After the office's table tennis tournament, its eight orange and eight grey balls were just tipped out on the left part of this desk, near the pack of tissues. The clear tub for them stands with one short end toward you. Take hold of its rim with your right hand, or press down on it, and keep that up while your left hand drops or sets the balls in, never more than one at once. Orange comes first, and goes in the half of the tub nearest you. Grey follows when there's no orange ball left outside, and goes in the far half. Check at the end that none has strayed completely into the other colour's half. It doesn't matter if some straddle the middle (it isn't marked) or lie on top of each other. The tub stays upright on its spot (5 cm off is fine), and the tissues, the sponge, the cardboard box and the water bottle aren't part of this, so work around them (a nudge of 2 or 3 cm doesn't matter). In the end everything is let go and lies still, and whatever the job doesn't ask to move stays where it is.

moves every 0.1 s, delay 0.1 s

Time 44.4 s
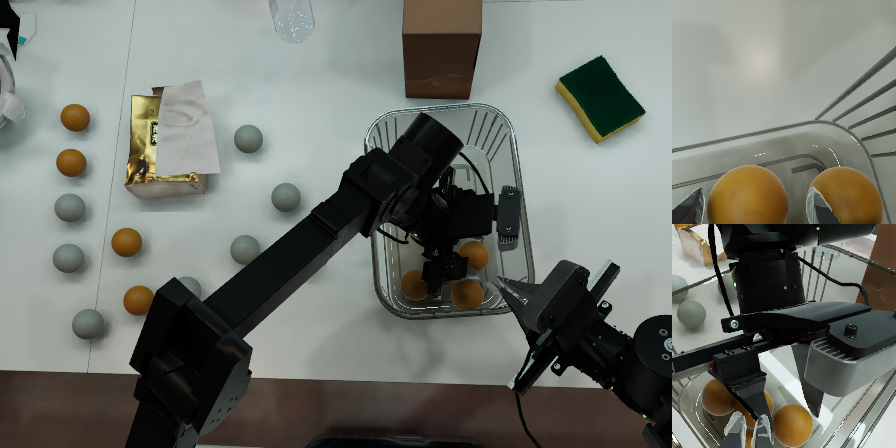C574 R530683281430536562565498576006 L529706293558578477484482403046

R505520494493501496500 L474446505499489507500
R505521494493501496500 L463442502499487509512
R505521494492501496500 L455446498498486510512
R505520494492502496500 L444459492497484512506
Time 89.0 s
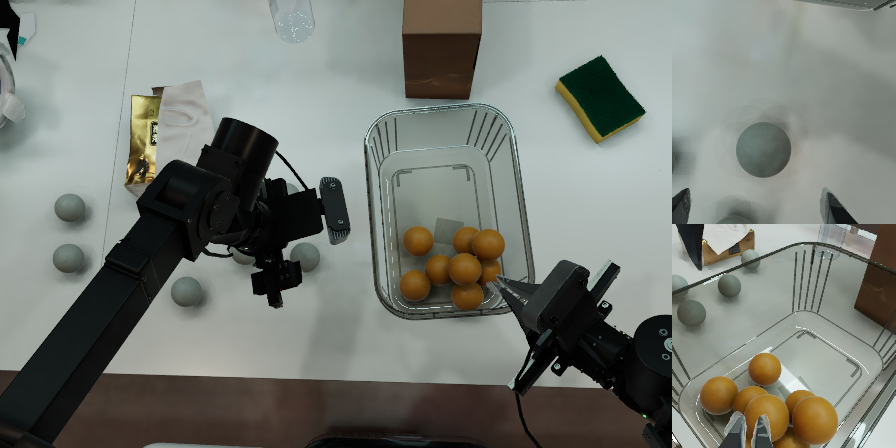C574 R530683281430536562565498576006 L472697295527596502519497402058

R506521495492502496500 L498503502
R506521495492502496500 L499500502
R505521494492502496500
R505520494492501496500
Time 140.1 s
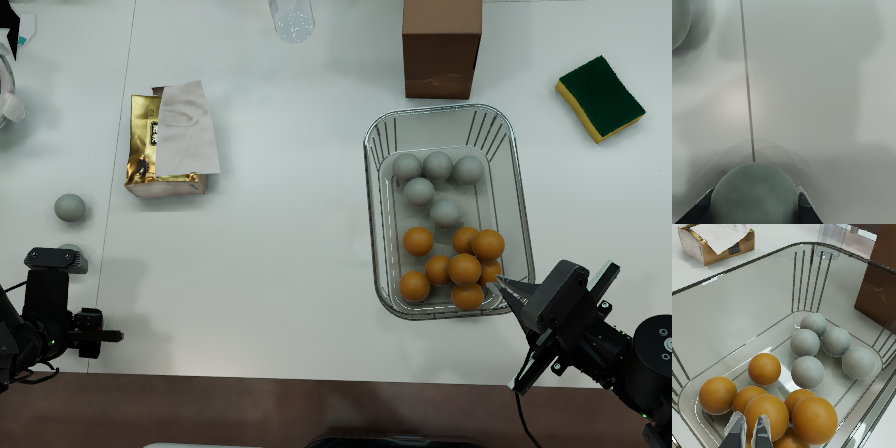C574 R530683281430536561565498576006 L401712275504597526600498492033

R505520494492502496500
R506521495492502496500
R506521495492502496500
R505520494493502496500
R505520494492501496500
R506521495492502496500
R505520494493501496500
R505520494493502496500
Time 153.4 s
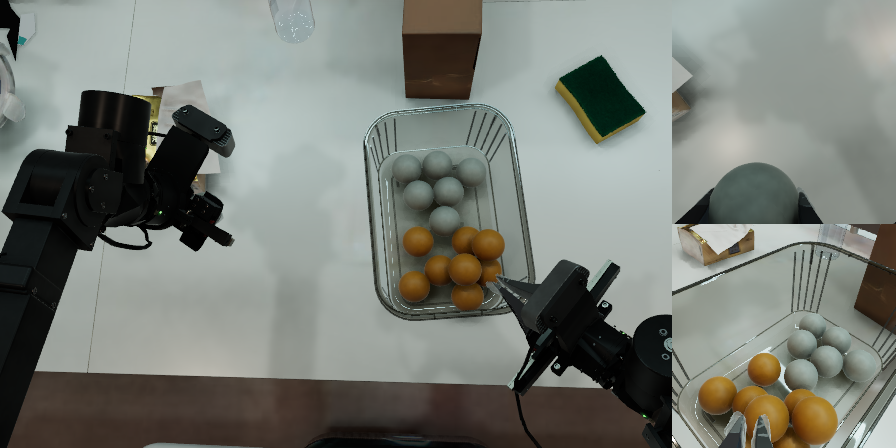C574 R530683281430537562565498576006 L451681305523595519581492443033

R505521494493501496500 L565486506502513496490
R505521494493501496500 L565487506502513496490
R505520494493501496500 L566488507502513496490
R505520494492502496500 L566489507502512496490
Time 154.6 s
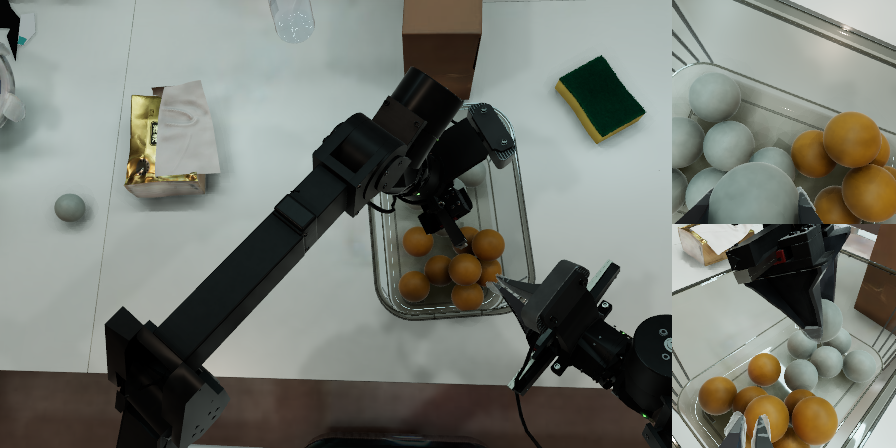C574 R530683281430536562565498576006 L521693310543590509540490409033

R506520495492502496500 L520522507506510495490
R505520495492502496500 L516518505505508495490
R505520494492501496500 L513514504504507496490
R505521494493502496500 L511511504504506497490
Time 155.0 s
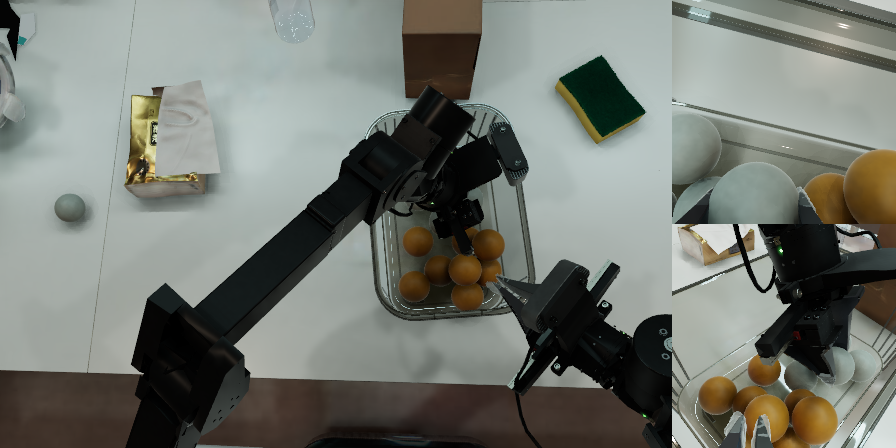C574 R530683281430537561565498576006 L527704312548587508529493405033

R505521494493501496500 L509508503503505497490
R506520495493502496500 L508507503503505497490
R505520494492502496500 L506502502502503498514
R505520494492502496500 L504498501501502499514
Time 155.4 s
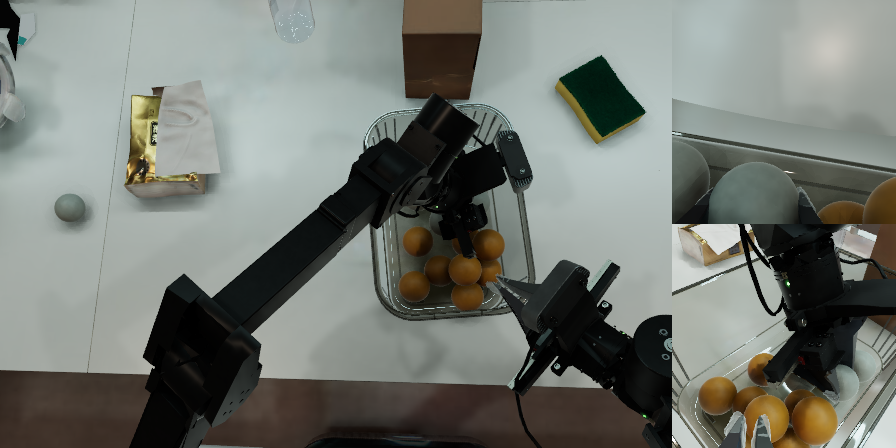C574 R530683281430536562565498576006 L530709312550586508524495403034

R506520495492502496500 L502497501501501499509
R506520495493502496500 L500496502
R505520495493502497500 L500496502
R505521494493502496500 L501496502
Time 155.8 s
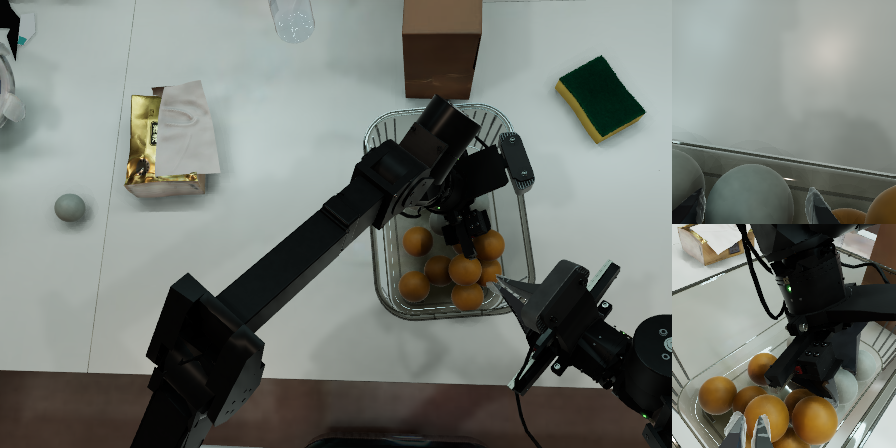C574 R530683281430536562565498576006 L531710312551586508523495403045

R505521494492501496500 L501496501
R506521495492502496500 L501496501
R505520494492501496500 L500497501
R505520494492502496500 L500497501
R505520494493502496500 L501497501
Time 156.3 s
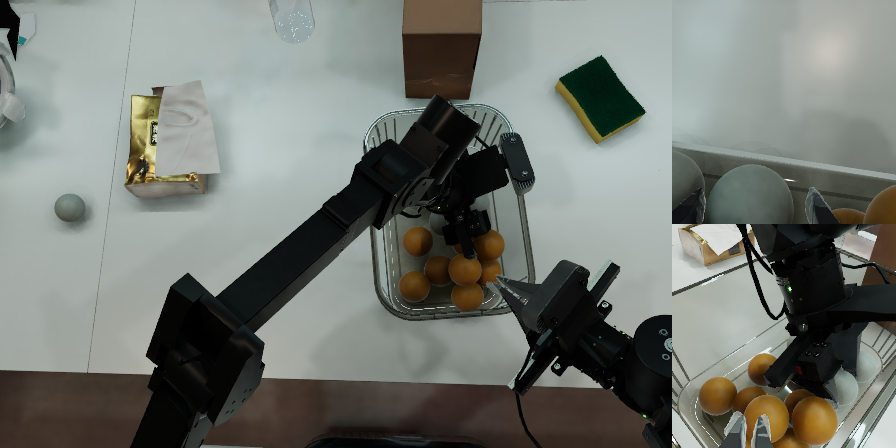C574 R530683281430536562565498576006 L531709312551586508522495403045

R505520495493502496500 L501497501
R506520495492502496500 L500498500
R506520495492502496500
R505520495492502496500
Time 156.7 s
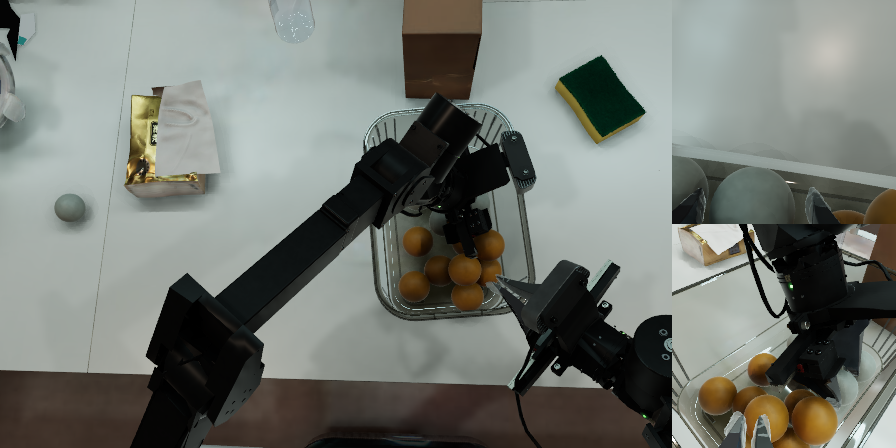C574 R530683281430536562565498576006 L531709312552585508522496403045

R505520494493502496500
R505520495493502496500
R506521495493502496500
R506521495492502496500 L494490499500500501500
R506520495492502496500 L489479498501500502500
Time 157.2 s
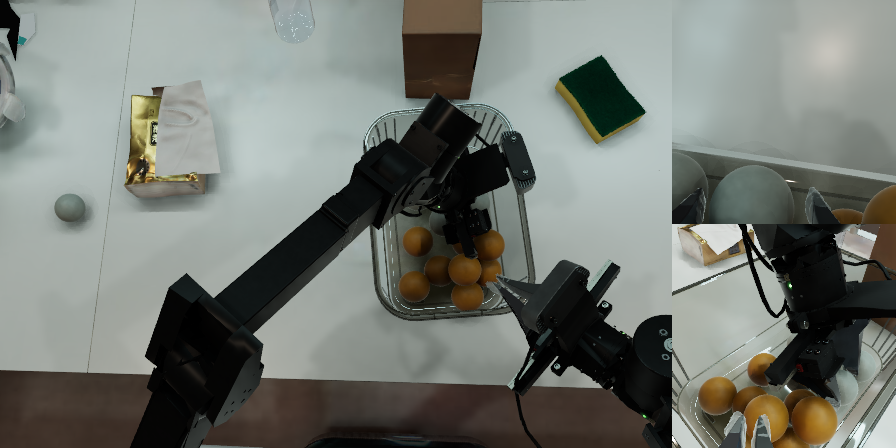C574 R530683281430536562565498576006 L531708312551585508522495403045

R505520494492501496500 L479462497502499504500
R505520494493501496500 L472452498503499505500
R505520494493501497500 L462447498503498506500
R505520494493501496500 L456449498503497507500
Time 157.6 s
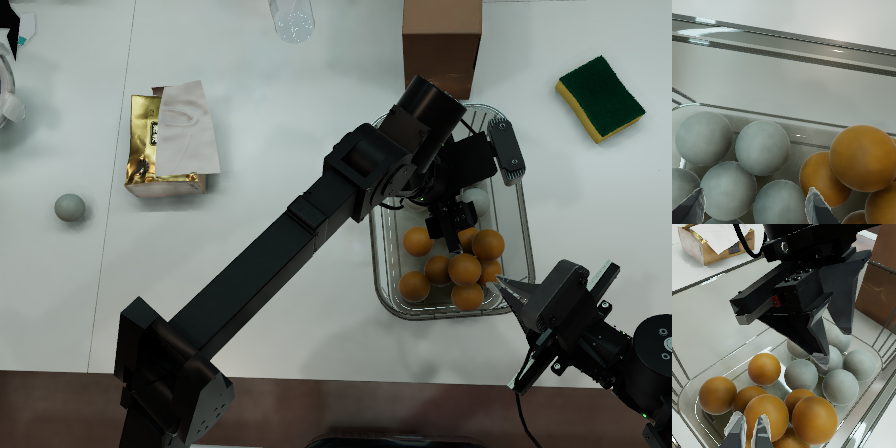C574 R530683281430536561565498576006 L523693311549587510523499403045

R505520494492502496500 L446460498501495507513
R505521494492502496500 L439470499499493507513
R505520495493502496500 L433485500497489507507
R506520495493502496500 L431496500495487506500
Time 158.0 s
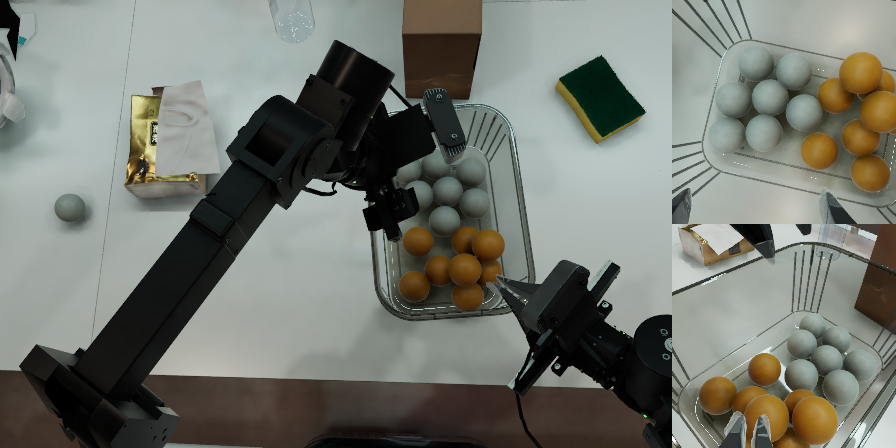C574 R530683281430536561565498576006 L502676312542589515531502405057

R506521495492502496500 L431504500495486505500
R506521495492502496500 L431508501495484504500
R505521494492502496500 L432510500495483504500
R505520494492502496500 L433511500495483504500
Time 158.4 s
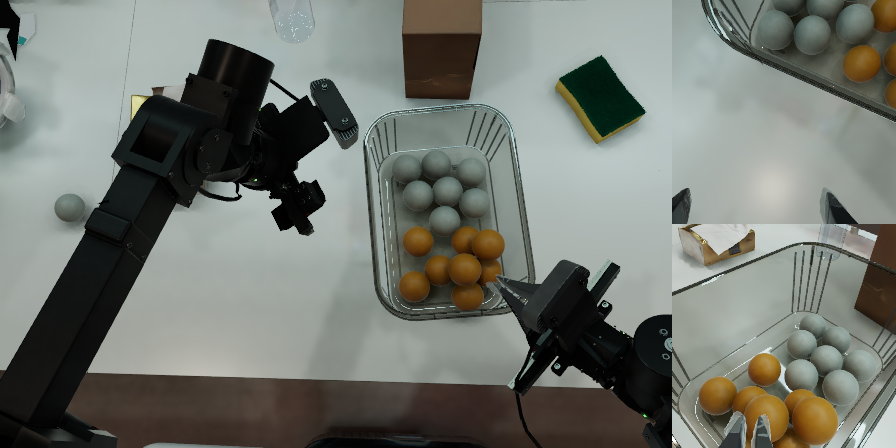C574 R530683281430536561565498576006 L475677312534592517549498413058

R505520495492502496500 L432512500496482504500
R506520495493502496500 L432513500496482504500
R506520495493502496500 L432514501497482503500
R506521495493502496500 L433515501497481503500
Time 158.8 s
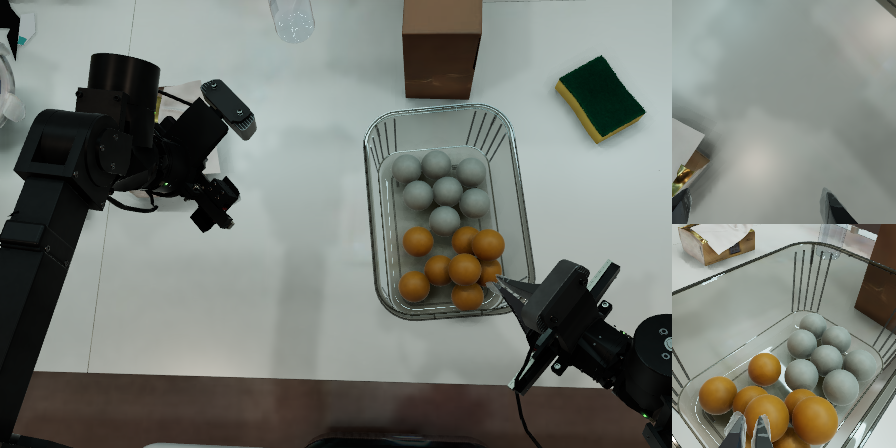C574 R530683281430536561565498576006 L449680313526594520569496428058

R505521494493502496500 L433515501497481503500
R505520494493502496500 L433516501497481503500
R506520495492502496500 L432518500498480503500
R506521495492502496500 L433521500497480503500
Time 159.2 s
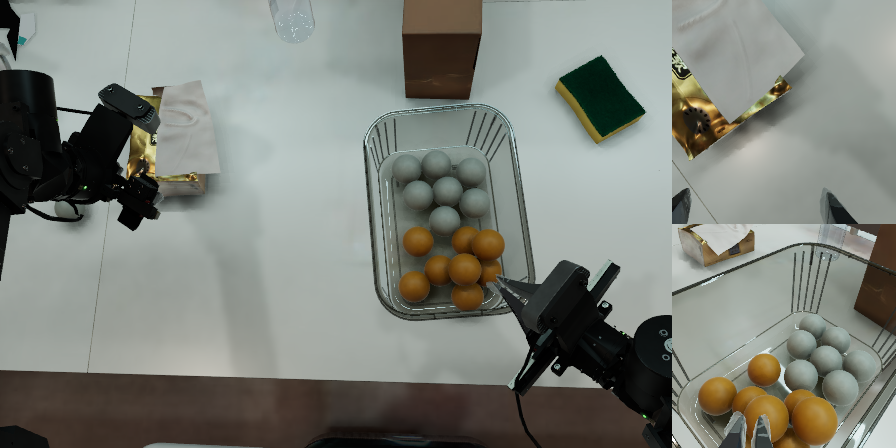C574 R530683281430536562565498576006 L422685313518596523586496449058

R505520495492502496500 L437521500498480503500
R505520494492502496500 L441521500498481503500
R505520494492502496500 L452519500499484502500
R506520495493502496500 L461519500499486501500
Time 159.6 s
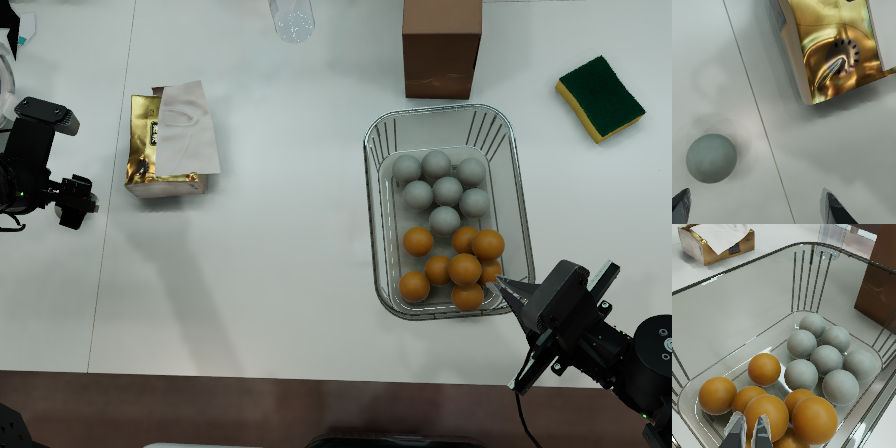C574 R530683281430536562565498576006 L399692313510596525596498471058

R506520495493502496500 L473517501500489501500
R505520495492502496500 L481519500499491501500
R505520494492502496500 L490513500499494501500
R506520495493502496500 L495507500499497501500
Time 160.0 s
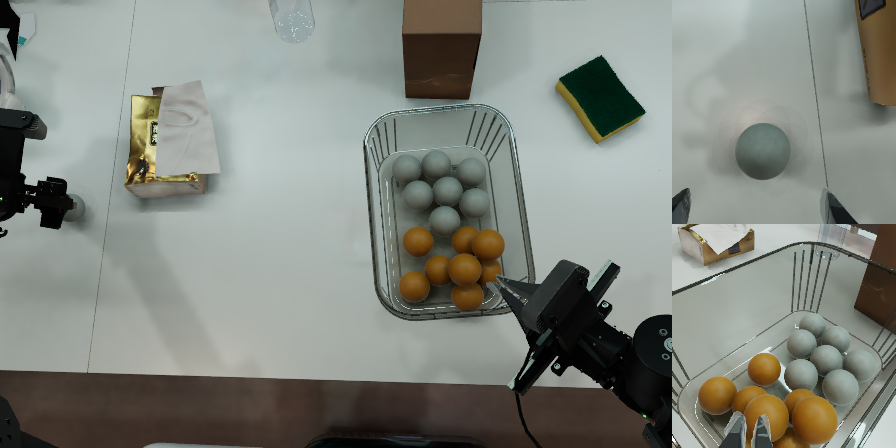C574 R530683281430537561565498576006 L390697314506596527599499484058

R506521495493502496500 L497504499
R505521495493502496500 L497504499
R505521494492501496500 L498504499
R506520495492502496500 L498504499
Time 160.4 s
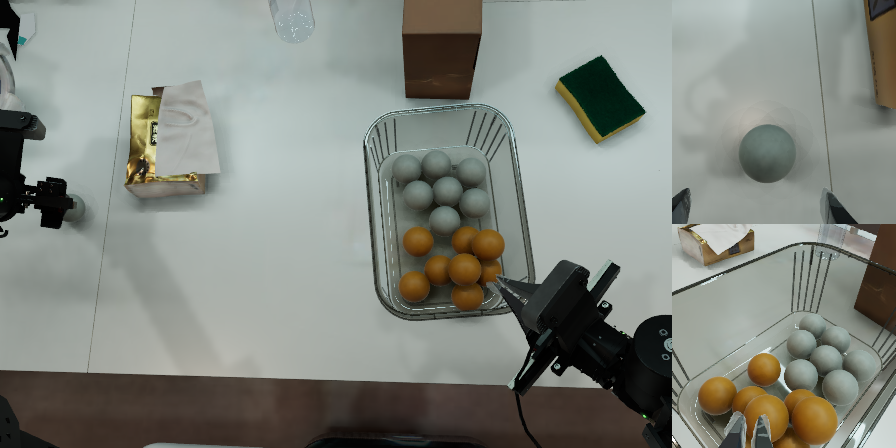C574 R530683281430536562565498576006 L389698314505596527599499485058

R505520494492502496500 L498504499
R505520494493502496500 L499503499
R506520495493502496500
R506521495492502496500
